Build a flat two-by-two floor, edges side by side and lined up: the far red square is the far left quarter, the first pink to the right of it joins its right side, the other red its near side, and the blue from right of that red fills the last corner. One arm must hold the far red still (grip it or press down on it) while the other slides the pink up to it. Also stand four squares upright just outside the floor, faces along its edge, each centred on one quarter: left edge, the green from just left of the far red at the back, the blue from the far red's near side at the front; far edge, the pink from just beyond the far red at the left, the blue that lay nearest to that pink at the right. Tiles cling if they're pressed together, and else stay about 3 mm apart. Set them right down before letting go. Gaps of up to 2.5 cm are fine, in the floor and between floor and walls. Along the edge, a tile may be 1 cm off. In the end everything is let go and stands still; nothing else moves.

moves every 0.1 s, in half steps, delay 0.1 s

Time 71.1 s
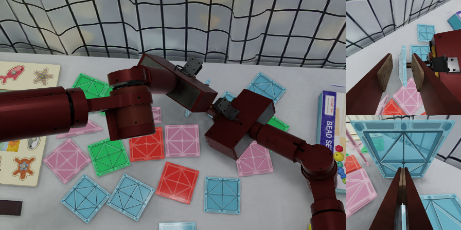C566 R514725358429540558564501577000e571689244 L513709360541583538577490437027e424623300

L500524500
L498524506
L496524506
L498524504498500500491
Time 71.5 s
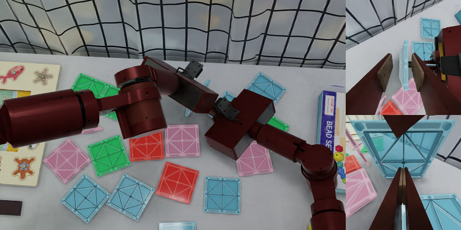C566 R514725358429540558564501577000e571689244 L513713360539584537579490439027e427627298

L498524506498500500491
R508496494 L498516502500500500479
R515492487 L500506498500500500481
R519492485 L500496500500500500495
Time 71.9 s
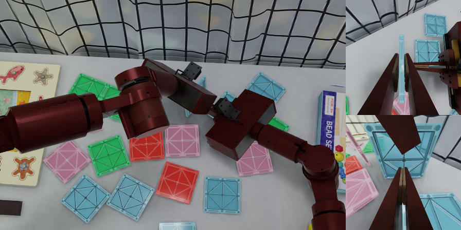C566 R515724357429540558564501577000e572690243 L513717362539584536579489439006e429630297

R519492485 L500490500500500500495
R519496481 L500484500500500500495
R519500479 L500478502
R515502477 L500486502
